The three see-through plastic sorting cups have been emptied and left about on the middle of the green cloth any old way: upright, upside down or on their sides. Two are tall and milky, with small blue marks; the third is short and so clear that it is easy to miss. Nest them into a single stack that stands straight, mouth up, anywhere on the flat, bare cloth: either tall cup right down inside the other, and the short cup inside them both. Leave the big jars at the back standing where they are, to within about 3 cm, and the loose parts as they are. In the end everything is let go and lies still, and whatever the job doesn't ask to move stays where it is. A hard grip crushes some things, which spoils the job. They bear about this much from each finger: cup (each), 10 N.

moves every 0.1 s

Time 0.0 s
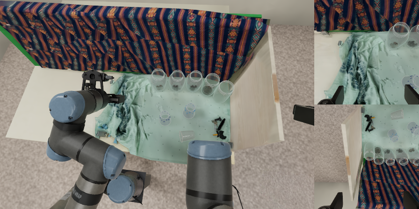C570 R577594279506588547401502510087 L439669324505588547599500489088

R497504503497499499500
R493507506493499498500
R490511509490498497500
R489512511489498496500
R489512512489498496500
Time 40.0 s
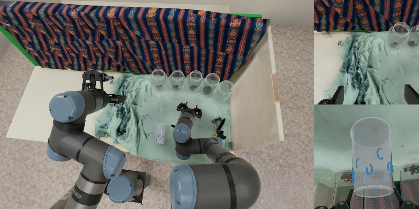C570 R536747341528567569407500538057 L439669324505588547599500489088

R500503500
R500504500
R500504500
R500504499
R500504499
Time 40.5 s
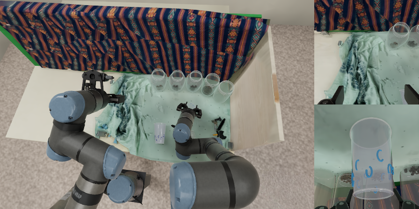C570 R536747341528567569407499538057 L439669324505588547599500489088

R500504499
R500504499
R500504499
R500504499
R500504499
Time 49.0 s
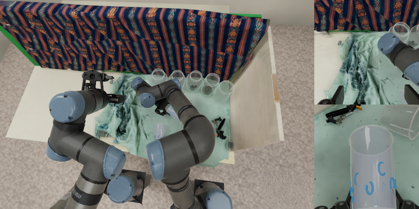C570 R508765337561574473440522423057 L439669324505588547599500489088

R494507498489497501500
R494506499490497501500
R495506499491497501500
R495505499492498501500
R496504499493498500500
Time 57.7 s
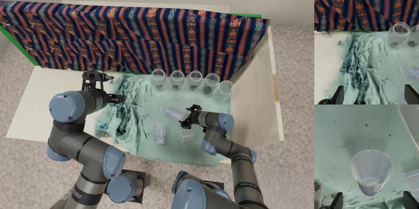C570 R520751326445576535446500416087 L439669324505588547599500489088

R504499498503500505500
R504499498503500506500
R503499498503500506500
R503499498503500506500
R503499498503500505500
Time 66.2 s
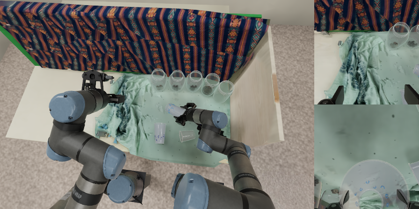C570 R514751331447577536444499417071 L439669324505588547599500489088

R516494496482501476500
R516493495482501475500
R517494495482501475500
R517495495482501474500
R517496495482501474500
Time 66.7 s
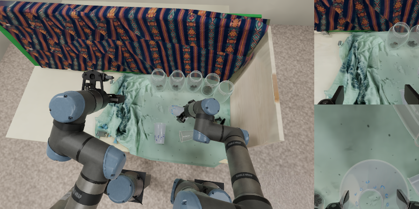C570 R519749329469593520443498418071 L439669324505588547599500489088

R517497494481501474500
R517499494481501474500
R518499494481501474500
R518500495481500474500
R518500495482500474500
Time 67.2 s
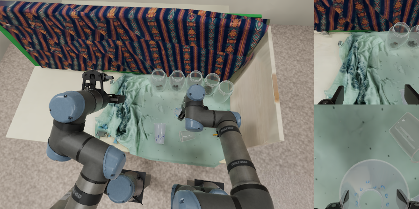C570 R524749328495600501441497419071 L439669324505588547599500489088

R513500496486500480500
R512501496487500481500
R512501496487500482500
R510501497489500484500
R510502497489500484500
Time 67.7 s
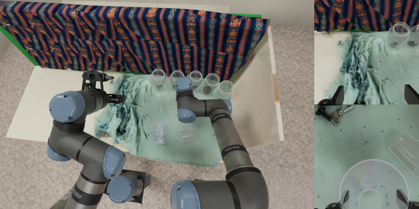C570 R528749327515598486441498420071 L439669324505588547599500489088

R510502497490500485500
R509503497490501485500
R508503497491501487500
R508503497492501488500
R507503498493500489500
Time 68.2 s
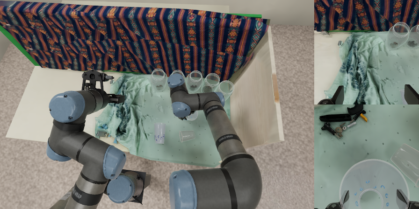C570 R531750326529593477440499420071 L439669324505588547599500489088

R506503498493500490500
R506503498494500491500
R505503498494500491500
R505503498495500492500
R504503498495500493500
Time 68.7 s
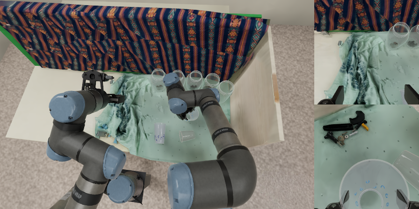C570 R533751325537588471440499420071 L439669324505588547599500489088

R503502498496500494500
R503502498496500494500
R503502499496500494500
R503502499496500494500
R503502499496500494500
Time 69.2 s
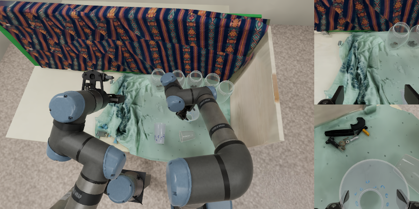C570 R534751325542585468439500420071 L439669324505588547599500489088

R503502499496500494500
R503502498496500494500
R503502498496500494500
R504502498496500494500
R503502499497500496500
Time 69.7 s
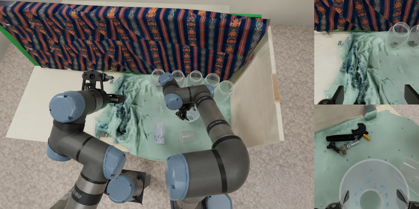C570 R535752325547580464439500421071 L439669324505588547599500489088

R502501499497500497500
hold
hold
hold
hold
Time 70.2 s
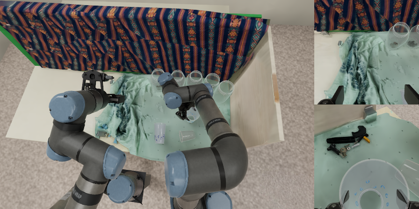C570 R536752325549579463439500421071 L439669324505588547599500489088

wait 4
R500501500
R500502500
R500503500
R500504500
R500504499
R500504499
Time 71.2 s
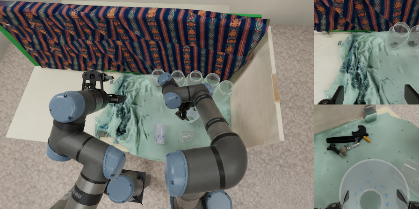C570 R536753325549579462439500421071 L439669324505588547599500489088

R500504499
R500504499
R500504499
R500504499
R500505499
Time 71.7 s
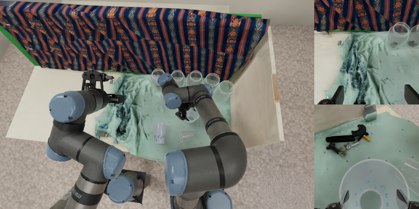C570 R536754325549579462439500421071 L439669324505588547599500489088

R500504499
R500505499
R500505499
R500504499
R500504499
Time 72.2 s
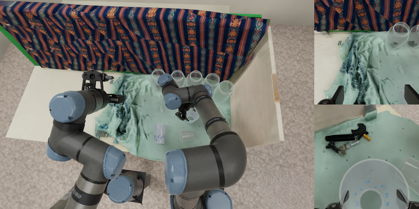C570 R536755325549579462439500420071 L439669324505588547599500489088

R500504499
R500504499
R500504499
R500504499
R500504499
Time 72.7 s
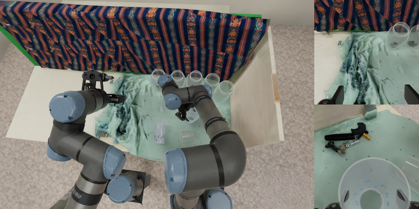C570 R536756325549579462439500420071 L439669324505588547599500489088

R500504499
R500505499
R500504499
R500504499
R500503499
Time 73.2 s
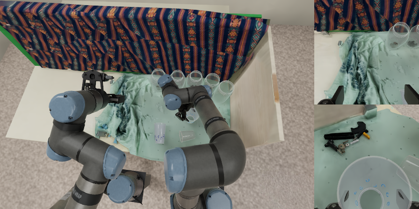C570 R536757325549579462439500420071 L439669324505588547599500489088

R500502499
hold
hold
hold
R500500499500500499517
R500500499500500499517
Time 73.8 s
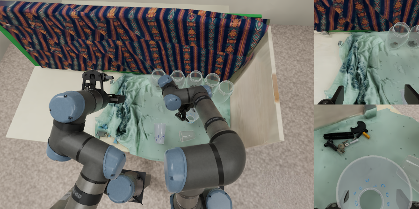C570 R536757324549579462439500421071 L439669324505588547599500489088

R500500500500500499517
R500499500500500500517
R496479503500500500509
R492460506
R491440508
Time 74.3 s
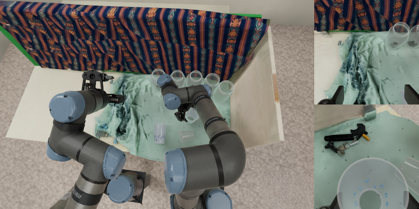C570 R535754325550578462439500421087 L439669324505588547599500489088

R491426508
R493419506
R495415504
R497434502
R498453501
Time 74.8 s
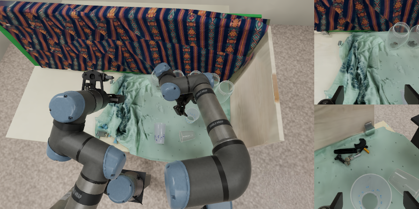C570 R533732326550578462439500421087 L439669324505588547599500489088

R499472500
R500485500
R500492501
R500496501
R500497501
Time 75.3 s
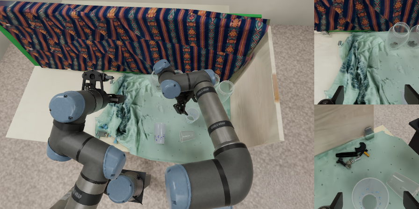C570 R533727326550578462439500421087 L439669324505588547599500489088

hold
hold
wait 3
R496506499500503501500
R483517495499510503500
R465532489498522506500
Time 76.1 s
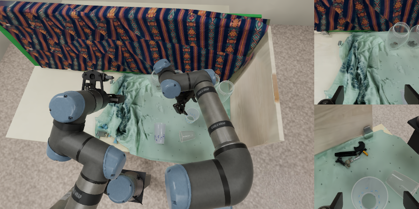C570 R532728326547579461437500422087 L439669324505588547599500489088

R444546483495535509500
R425555479492547510500
R410557478489556510500
R402553480485560508500
R403546485483559505500
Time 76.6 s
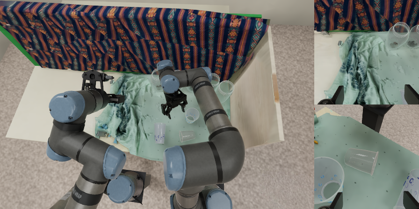C570 R510743320515578440409487460087 L439669324505588547599500489088

R413536490482553503500
R432525495484541501500
R455516498489528500500
R473509499493516500500
R486505500496508500500
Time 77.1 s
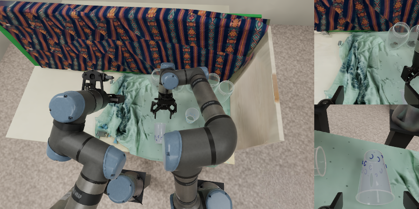C570 R491750319487569429402482501087 L439669324505588547599500489088

R493502500498504500500
R497501500
hold
hold
hold
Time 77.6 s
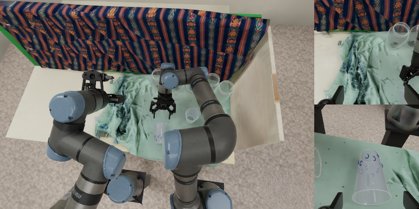C570 R489751319485568428402482504087 L439669324505588547599500489088

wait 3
R498512488
R493532466
R491542453500499500500
R491536458
R494525469
R496514482
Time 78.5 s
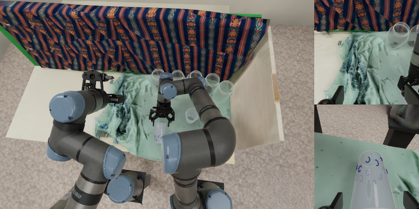C570 R488760309486568428402483503087 L439669324505588547599500489088

R498506490
R499502496
hold
R500498502
R500497504
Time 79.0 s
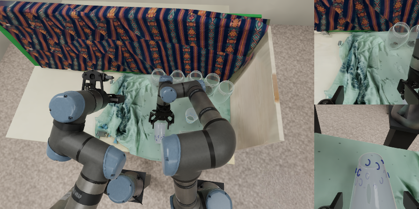C570 R487762306486568428402483503087 L439669324505588547599500489088

R500497504
R500497504
R500498503
hold
hold
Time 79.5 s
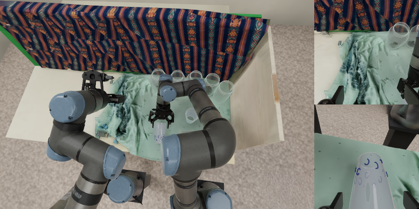C570 R487761307486568428402482503087 L439669324505588547599500489088

hold
R501502499
R501502499
R500501499
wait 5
R500500500500500500482
R500500500500500500482
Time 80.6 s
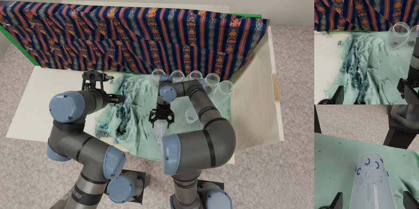C570 R487761307486568428402483503087 L439669324505588547599500489088

R500500500500500500482
hold
R500500500500500500490
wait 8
R500502500
R500502500
R500503500
R499504500
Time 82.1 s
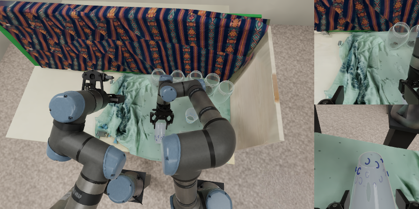C570 R487762307486568428402482503069 L439669324505588547599500489088

R499504500
R499504500
R499504500
R499504499
R499504499
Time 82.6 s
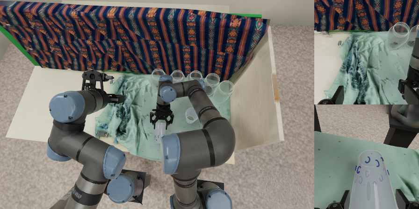C570 R487763307486568428402483503069 L439669324505588547599500489088

R499504499
R499504500
R499504500
R499504500
R499504500
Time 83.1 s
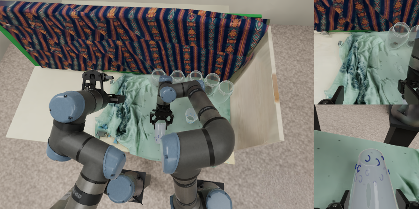C570 R487764307486568428402483503069 L439669324505588547599500489088

R499504500
R499504500
R499504500
R500500500
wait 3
R500479500
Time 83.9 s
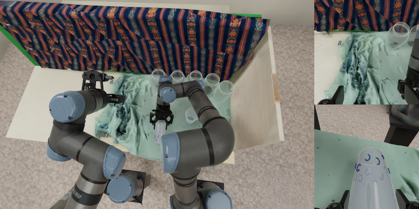C570 R487764307486568428402483503069 L439669324505588547599500489088

R500459500
R500440500
R500427501
R500421501
R500418501
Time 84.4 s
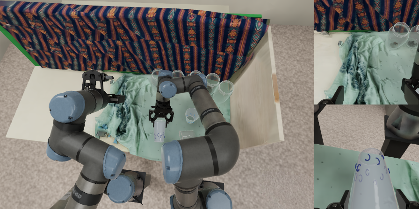C570 R487750307486568428402483503069 L439669324505588547599500489088

R500416501
R500416500
R500415500
R500415500
R500435500
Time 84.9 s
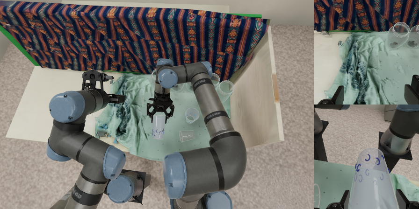C570 R487725307486568428402483503069 L439669324505588547599500489088

R500455500
R500474500
R500487500
R500494500
hold
